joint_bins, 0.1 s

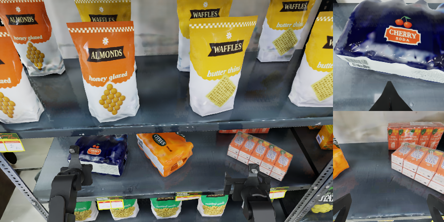R joints 3 4 -2 -114 -6 -1 42, 438 -232 135, 93 -1 -36, -2 -100 -3, 99. L joints 14 -18 6 94 19 -5 -61, 509 330 104, 76 -2 -65, -1 -100 1, 0. Camera -14 29 869, 73 -1 -68, -4 -100 -2

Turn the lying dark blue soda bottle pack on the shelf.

128 128 128 128 128 128 128 253 129 127 129 125 128 128 128 0
